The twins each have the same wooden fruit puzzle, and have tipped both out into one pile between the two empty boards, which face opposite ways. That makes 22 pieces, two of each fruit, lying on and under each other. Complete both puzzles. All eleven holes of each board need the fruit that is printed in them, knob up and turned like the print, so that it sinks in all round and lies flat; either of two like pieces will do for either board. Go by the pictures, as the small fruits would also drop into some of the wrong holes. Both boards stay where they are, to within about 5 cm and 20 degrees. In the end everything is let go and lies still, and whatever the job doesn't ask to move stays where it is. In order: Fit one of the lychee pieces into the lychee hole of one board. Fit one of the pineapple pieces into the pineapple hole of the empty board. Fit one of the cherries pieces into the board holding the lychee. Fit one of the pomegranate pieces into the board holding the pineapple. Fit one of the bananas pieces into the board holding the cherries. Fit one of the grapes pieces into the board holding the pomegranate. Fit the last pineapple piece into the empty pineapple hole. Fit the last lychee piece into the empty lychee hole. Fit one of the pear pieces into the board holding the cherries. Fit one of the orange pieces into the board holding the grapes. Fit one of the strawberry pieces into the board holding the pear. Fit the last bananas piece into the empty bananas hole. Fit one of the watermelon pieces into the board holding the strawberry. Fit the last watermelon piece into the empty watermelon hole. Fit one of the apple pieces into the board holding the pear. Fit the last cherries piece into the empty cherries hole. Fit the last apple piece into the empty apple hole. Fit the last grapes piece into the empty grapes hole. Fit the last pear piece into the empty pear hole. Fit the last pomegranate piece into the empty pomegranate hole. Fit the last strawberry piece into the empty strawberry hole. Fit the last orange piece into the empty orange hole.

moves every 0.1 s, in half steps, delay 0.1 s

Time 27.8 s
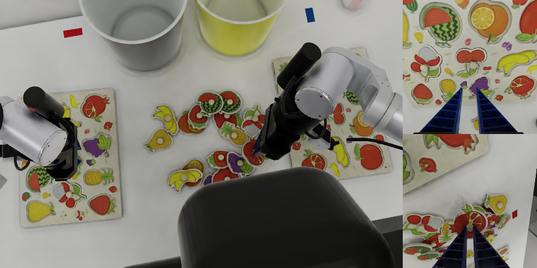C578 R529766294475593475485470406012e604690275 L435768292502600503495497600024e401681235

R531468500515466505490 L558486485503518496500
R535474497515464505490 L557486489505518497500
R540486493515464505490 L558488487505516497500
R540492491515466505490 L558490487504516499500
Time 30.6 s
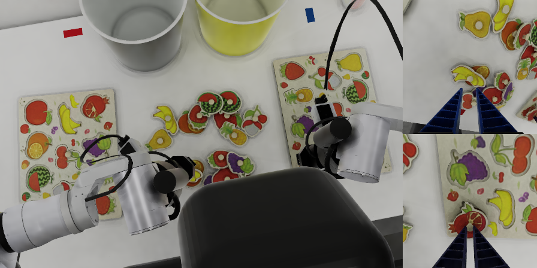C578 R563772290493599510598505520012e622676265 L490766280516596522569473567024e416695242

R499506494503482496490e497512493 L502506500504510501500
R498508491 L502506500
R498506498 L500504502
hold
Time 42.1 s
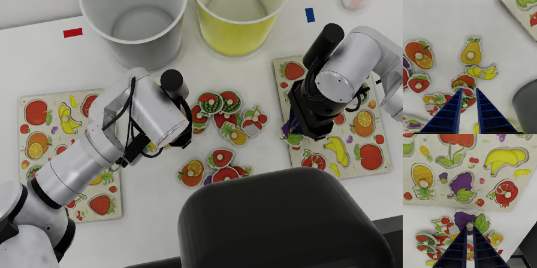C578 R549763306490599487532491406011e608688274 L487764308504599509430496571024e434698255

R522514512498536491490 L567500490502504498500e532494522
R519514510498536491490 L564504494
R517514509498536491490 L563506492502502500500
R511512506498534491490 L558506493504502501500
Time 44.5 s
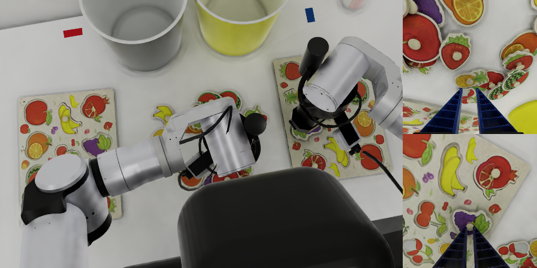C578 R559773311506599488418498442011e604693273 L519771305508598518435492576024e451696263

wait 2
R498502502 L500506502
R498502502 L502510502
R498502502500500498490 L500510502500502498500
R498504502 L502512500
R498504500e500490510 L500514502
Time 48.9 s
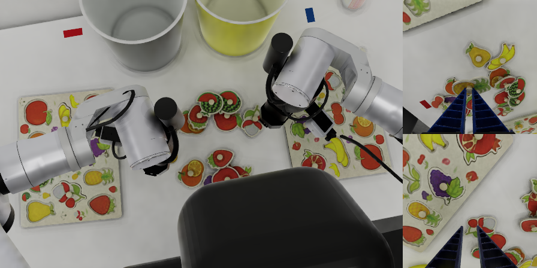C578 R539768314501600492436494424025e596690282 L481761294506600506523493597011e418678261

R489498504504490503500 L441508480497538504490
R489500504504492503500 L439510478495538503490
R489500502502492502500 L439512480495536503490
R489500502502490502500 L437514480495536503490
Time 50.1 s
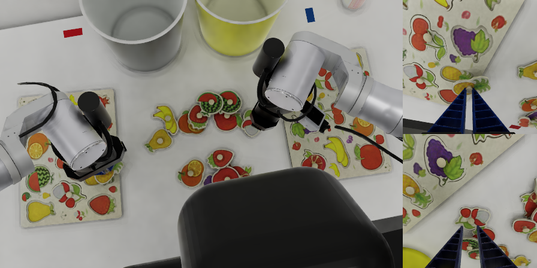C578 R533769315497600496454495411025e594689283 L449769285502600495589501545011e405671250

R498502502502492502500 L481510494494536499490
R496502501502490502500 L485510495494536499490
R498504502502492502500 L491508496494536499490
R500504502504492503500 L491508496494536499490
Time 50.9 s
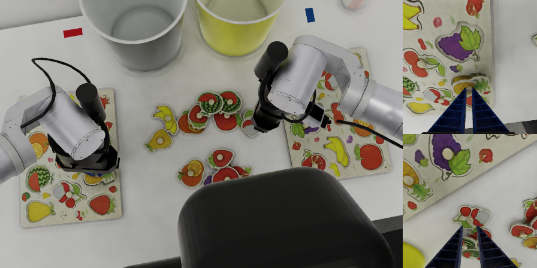C578 R531770315493600499466497406025e596689283 L443773283500599487600499491011e407671253

R500506500 L498510500
L496506499
L500504498e501510494
Le501510494
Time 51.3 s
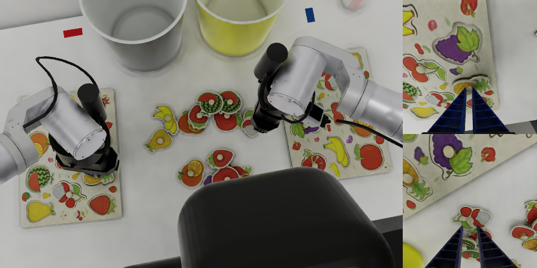C578 R531771316493600499467497406025e596689282 L443774283499599486599499486011e407672253

hold
hold
hold
R498504500 L498500498
R496510499 L498500498498502500490
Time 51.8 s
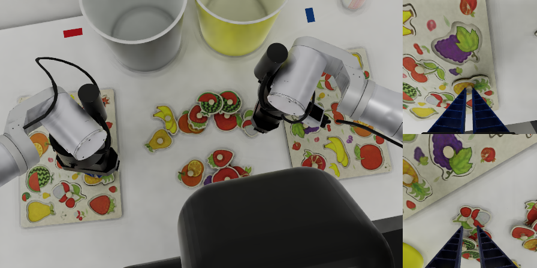C578 R531771316493600499467497406025e595689282 L443774283499599486599499487011e408673252

R498510500
R498510500 L500502500
R498510500 L500504500
R498508498 L500504500
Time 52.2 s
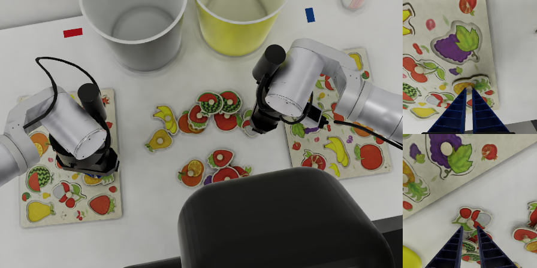C578 R530773316493600499467497406025e595690282 L443774283499599486599499486011e408673253

R500510500 L500506500
R498512500 L500508500
R500512498 L498508498
R500508500 L498506498
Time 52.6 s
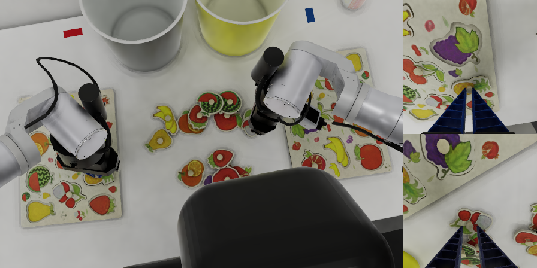C578 R530775315493600499467497406025e594691282 L443775283499599486599499486011e408674253

hold
hold
hold
hold
R500500500502498500476 L500502500500500500515
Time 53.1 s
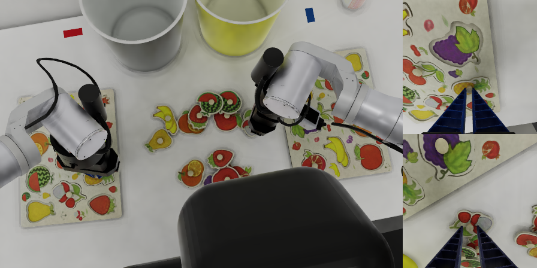C578 R530776315493600499467497406025e594691282 L443776283499599486599499486011e408674253

R500500500502498500476 L500500500500500500515
R500500498500500500488 L500500500500500500511
R502500500500500500490
R502500500500500500490
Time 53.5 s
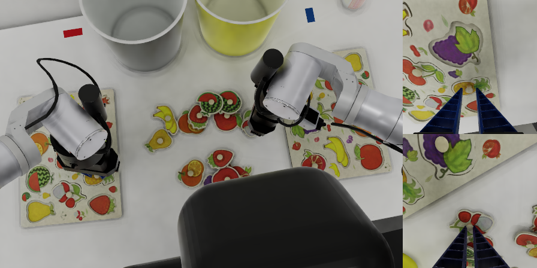C578 R530776315493600500467497405011e594691281 L443776283499599486599499486024e408674253

R502500500500500500490
hold
L500490500
L500480502
R510492500 L514470503502494500500
R520486500 L528466503504488501500
R525466507502488500490 L544472504504490501500
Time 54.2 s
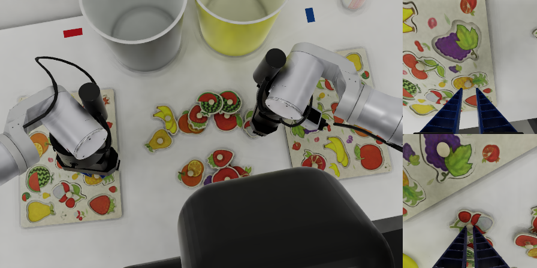C578 R532776315493600499467497406011e595690281 L444772283499599486599500489024e408673253

R524452513502474500490 L551478508504490501500
R533454529504468499490 L557484513504490501500
R542466535504464499490 L553486518504490501500
R550478536502464498490 L554488525504490501500
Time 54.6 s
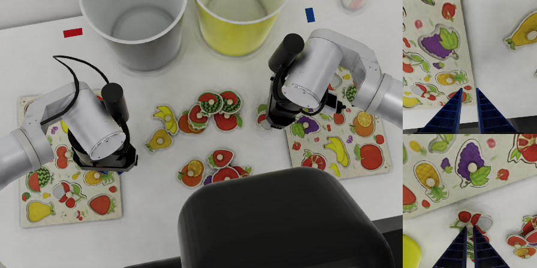C578 R538768318493600499487498401011e600685283 L454768284499599488600501498024e411673256

R553484541504466499490 L552492528504488501500
R553490543504466499490 L549494532504488501500
R553494541502466498490 L544496535504488501500
R555498543502466498490 L540498536504488501500e533518517
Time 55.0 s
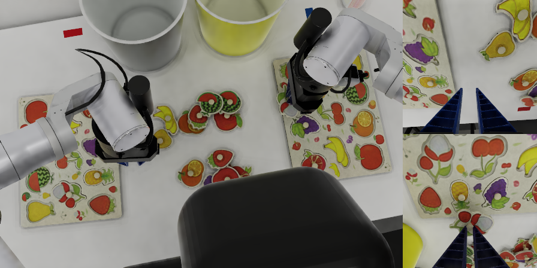C578 R549765325495600499515500401011e604680284 L465767289499600490600501506024e417675261

R555502541504466499490 L532500533504488501500e530518514
R550506538504466499490e498498502 L528502526504486499500
R547508533502466498490e493502505 L522502525504486501500
R537508528500466498490 L520502524504488501500
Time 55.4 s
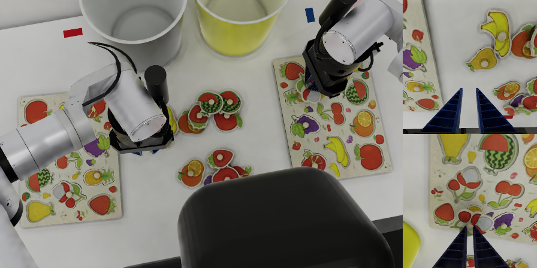C578 R560766333496600500542502409011e604677285 L471767295500600493599501515024e423678264

R532508524502464498490 L518504522504488501500
R523510519502464498490 L513504519504486501500
R520512514500464498490 L511504516502488498500
R512510512500464498490 L509504516502488498500
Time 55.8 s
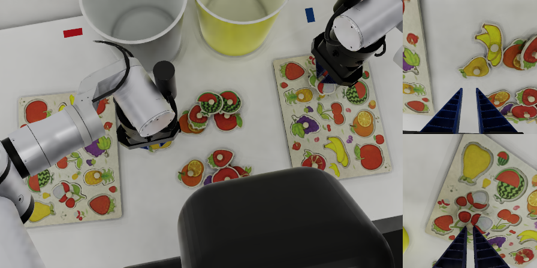C578 R567768337497600501565502424011e603677286 L475768299500600495597501524024e426679266

R512510510502464498490 L508504512504486501500
R509510508502464498490 L506504509504488501500
R507510505500464498490 L507506507502488498500
R501508506500464498490 L507506507502488498500
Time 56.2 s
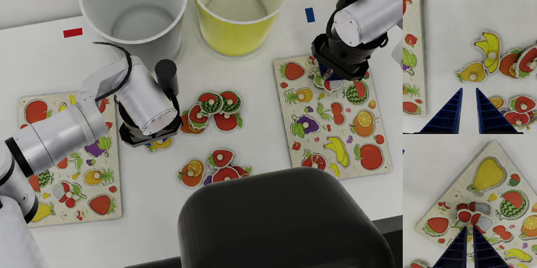C578 R570770339498600501584502445011e600677287 L476769301500600497595501532024e427680266

R501508504502464498490 L505506507504488499500
R501508504502466498490 L505506505504488499500
R502508502500468498490 L504506503502488500500
R499510504500482498490 L504506503502492500500
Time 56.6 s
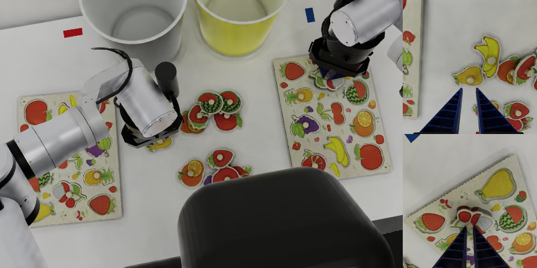C578 R571772339499600501595501469011e599678288 L477771302501600499592500540024e428681266

R497510504 L504508503
R498506502 L502506500
hold
hold
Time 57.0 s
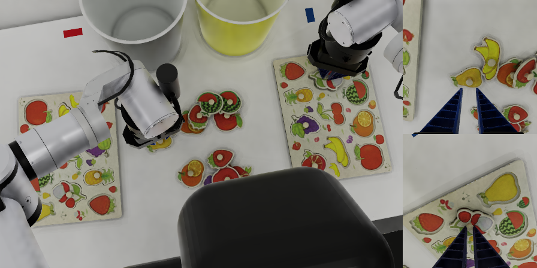C578 R571774340500600501596501473011e598678289 L477772302501600500591499542024e428682265

hold
R498500498 L500504502
R499500496 L500510502
R499502496500498502490 L498510500500498502500
R502504498 L500510498
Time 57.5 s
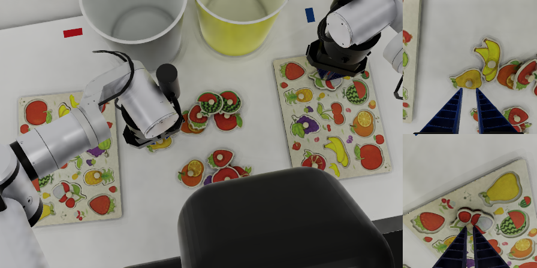C578 R570774339499600502597501474011e598678289 L477773303500600500590499543024e429682265

R502504498 L500510500
L500508500
R500504498 L498508500
R500508500 L500510500
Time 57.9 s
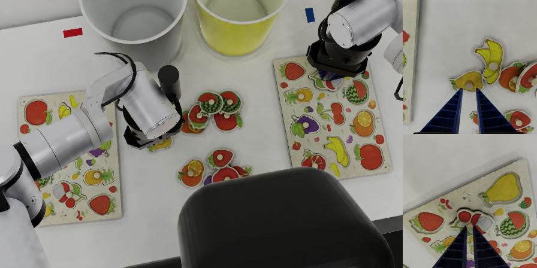C578 R571774339499600502597502475011e598679289 L477775303500600500590500543024e429683265

R500508498 L500514500
R500506498 L500508500
hold
hold
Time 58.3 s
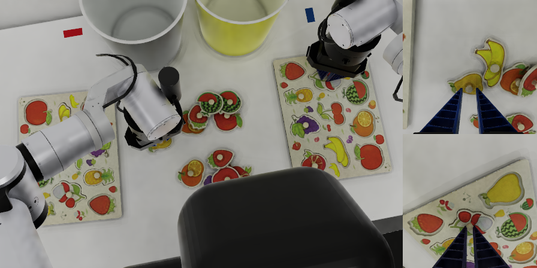C578 R571775339499600502597502474011e597679289 L477777303500600500590500543024e430684265

hold
hold
R500500498500500500515 L500500500502500500476
R500500500500500500515 L500500500502500500476
R500500500500502500512 L500500498500500500489
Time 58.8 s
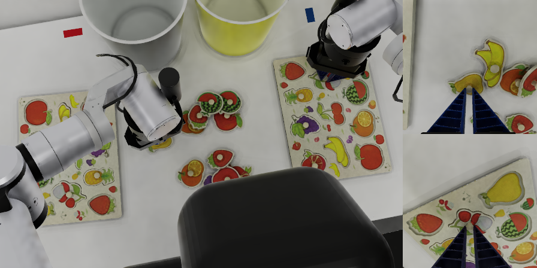C578 R571775339499600501597502474018e597679288 L477777303500600501590500543011e430684265

L500500500500500500489
L500500500500500500489
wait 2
R500488500
R500476500
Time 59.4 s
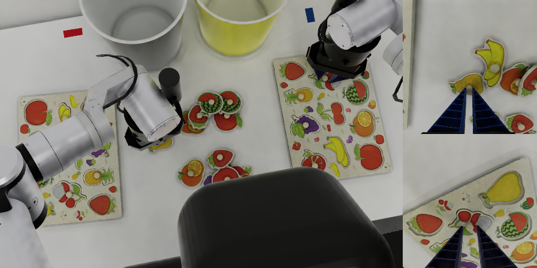C578 R571775339499600501596502474025e598679288 L477777303500600501590500543011e430684265

R484470489 L500488500
R467470481500504500500 L500474500
R455478471 L487466493500486500490
R453484467500502500500 L472464485500474500490
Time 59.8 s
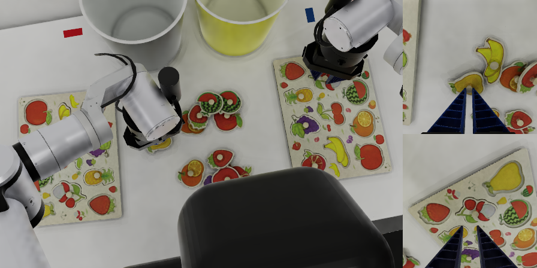C578 R566770336499600501596501471025e600677288 L476773302499600500589500545011e428683265

R450490462498504500500 L460474476500468500490
R453492460 L460482474500464498490
R449492460500502500500 L457488471500464498490
R449494460 L457488471500464500490
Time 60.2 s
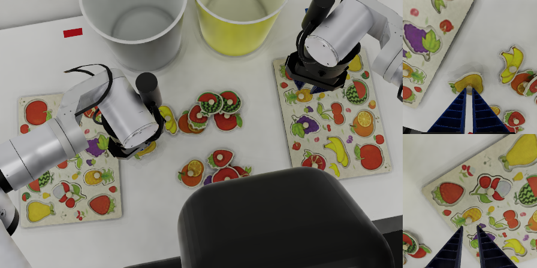C578 R556768329499600501595501468025e600678288 L468769298499600500575500566011e419680260

R449496460498502500500 L457492471500464500490
R449496460498504500500 L456492473500464500490
R448494464 L456494473500462498490
R448494464500502500500e482522497 L456494473500462498490e465500450
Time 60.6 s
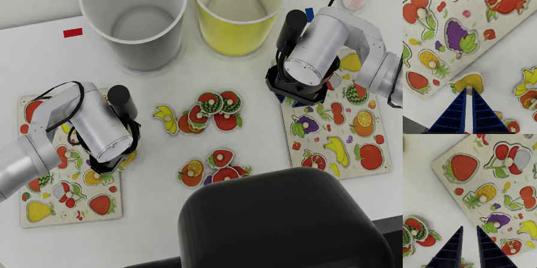C578 R546767322499600501594501465025e598680288 L458767292499600500554501584011e410679252

R448496464e478524496 L455496471500462500490e467500451
R446496461500504502500 L457498471500462500490
R450496462 L457498471500464498490
R451498460500502500500 L455498471500464498490
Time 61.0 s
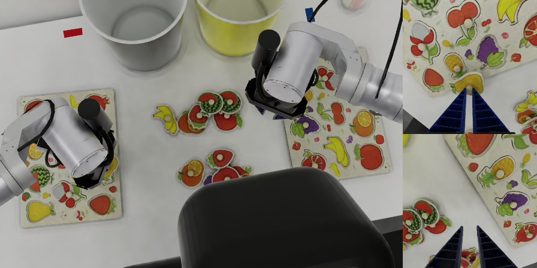C578 R536766314499600501592501462025e593683288 L448767286499600500528500596011e403677242

R448498462500504500500 L455498471500462500490
R448498464 L454500473500462500490
R450498464498502500500 L454500473500462500490
R450498462498504500500 L455500471500462500490
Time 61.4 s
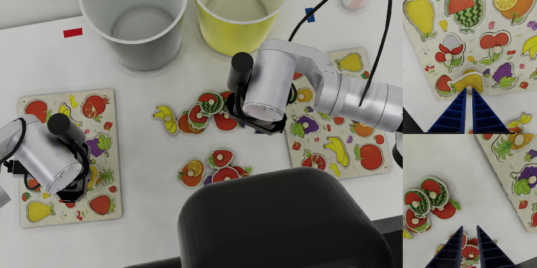C578 R525766307499600501591501459025e587687288 L438767280499600500500500600011e397673233

R450498464 L457502471500462498490
R450500464500502500500 L455502471498462500490
R450500464500504500500 L455502471498462500490
R450502462500504498500 L456504473500464500490e490486457
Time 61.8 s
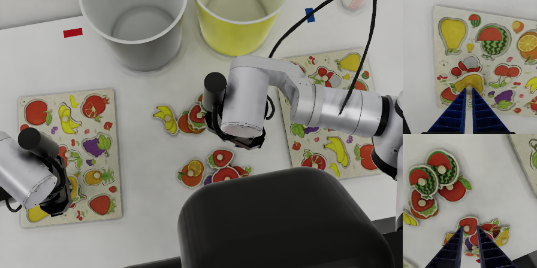C578 R515766299499600501590501456025e579690288 L429767275500600499472501596011e394669225

R452502464 L458506474500462500490e491490460
R454504465500502500500 L463506479500462500490
R463506472500504500500e467498504 L469506482500462500490
R466506475500504498500e468494506 L470506484500462500490
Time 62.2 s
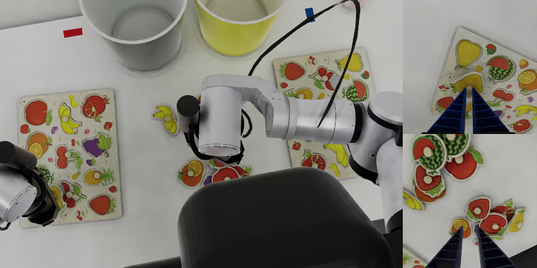C578 R505766292499600501589501453025e571692288 L421768270500600499447501585011e392666218

R471506480500504498500 L476506485500462500490
R475506481500504500500 L478506490500462500490
R482506486 L481506490500462500490
R484506487500504500500 L483506493500462502490
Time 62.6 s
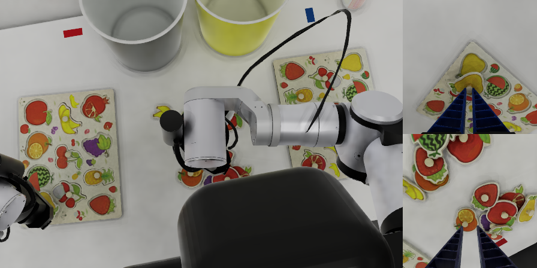C578 R499767288499600501587501451025e565692288 L416770267500600499425501566011e391664214

R486506489500506500500 L487506493500462502490
R488508490e486490508 L489506496500462500490
R491508492500504498500e488488510 L493506497500462500490
R496506499500504498500 L494504497500462500490
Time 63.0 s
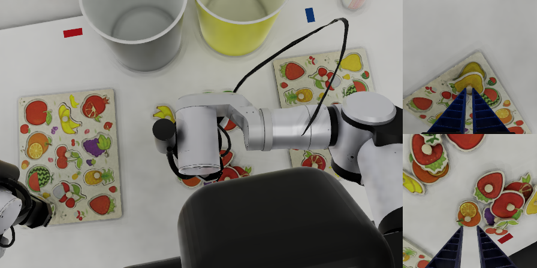C578 R496769285499600501585501448025e563692288 L413771265500600498409501542011e391664213

R494506497500504500500 L494504497500464500490
R493506495500506500500 L494506499500464500490e505516487
R495508493 L496508499500464500490e505520487
R497508495500504498500 L496508497500466500490
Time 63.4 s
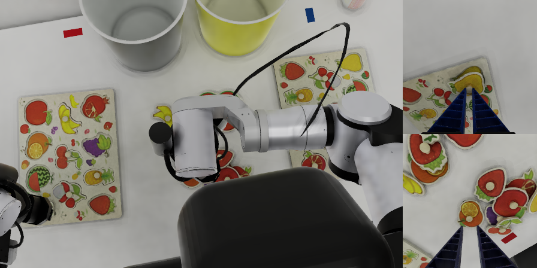C578 R494770285499600501584501445025e561692288 L412772265500600498401501516011e392666211

R498510498e493494505 L496508499500482500490
R498510498e495494505 L498508500
R502506502 L498506502
hold
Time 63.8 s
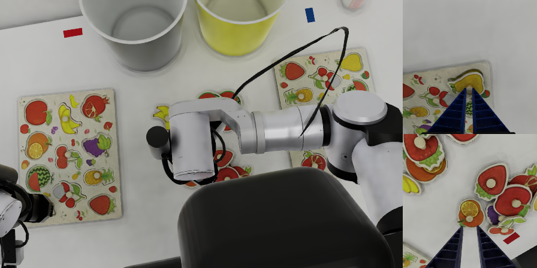C578 R494771284500600501583501444025e560692288 L412774264500600498400500504011e392668210

hold
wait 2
R500504502 L502500498
R500510502 L503500496498502500490
R500510500 L503500496
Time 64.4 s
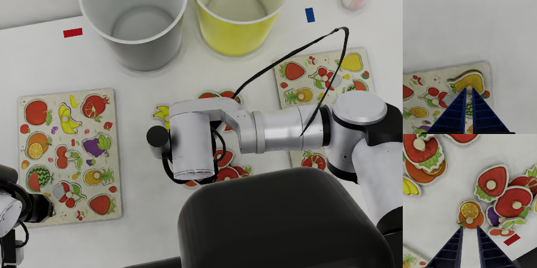C578 R494772284500600501583501444025e560692288 L412774264500600498400500505011e392668210

R500510498498498500500 L500502500
R498512498 L500504500
R500510498
R500510498 L500504500
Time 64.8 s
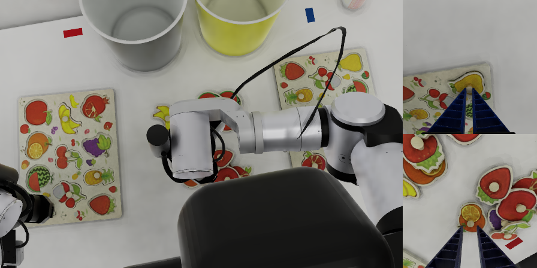C578 R494774285500600501583500444025e560692287 L412774264501600497400501505011e392669210

R500512498 L498506500
R501514496 L500508500
R501508496 L500506500
hold
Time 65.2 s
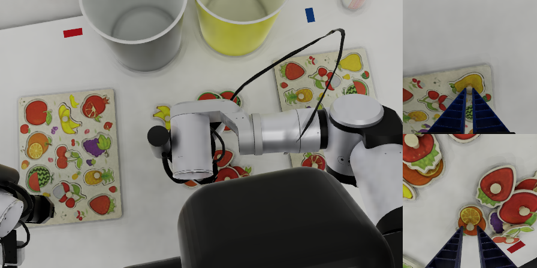C578 R494776285500600501583500444025e559693287 L412775264501600497400501505011e393670210

hold
hold
hold
R498500500500500502476 L500500500500500500515
R500500500500500502476 L500500500500500500515
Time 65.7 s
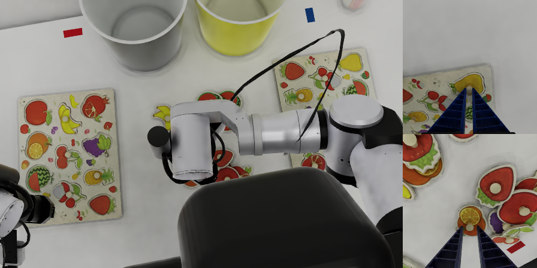C578 R494776284500600501583500444019e559693287 L412776264501600497400501505012e393670210

R500500500500500500488 L500500500500500500511
R500500502500500500490
R500500502500500500490
R500500500500500500489
hold
L500488502500504500500
L500476502498508500500
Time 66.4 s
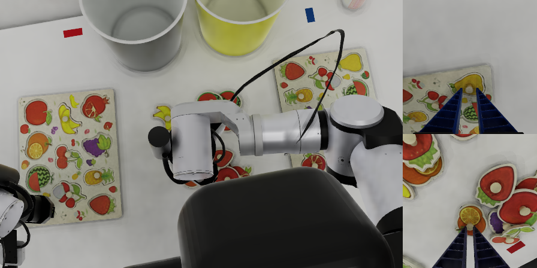C578 R494777284500600501583500445012e560693287 L412775264501600497400501506025e393670210

R500486500 L521470508498520498500
R500474500 L542470516500532498500
R519462508 L557476519501536496500
R536458513 L563484520499534496500
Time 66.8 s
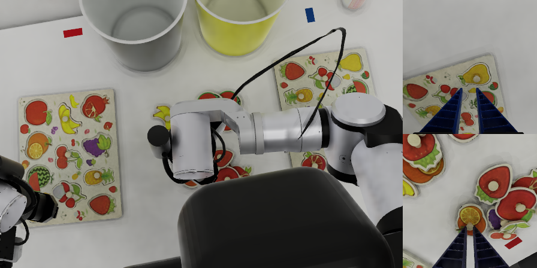C578 R495773284500600500583500445012e561692288 L417770266501600496403502522025e392668213

R552466518500498500490 L563488520498534498500
R558476517 L563490520500536498500
R566486517500496500490 L563490520501536496500
R564488516 L565490521499534496500
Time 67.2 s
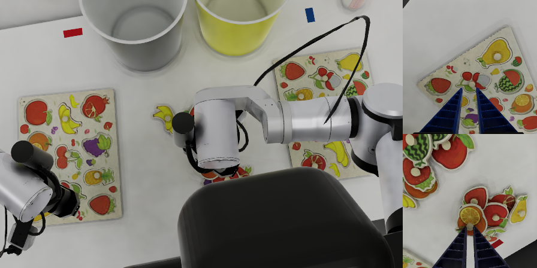C578 R506767288500600500584500445012e572689290 L430768270502600495412504547025e394673219

R562490516500496500490 L563492520498534498500e521538537
R564492516 L563494520500536498500e523538537
R564494516500496500490 L563494520501534496500
R564496516 L563492522501534496500
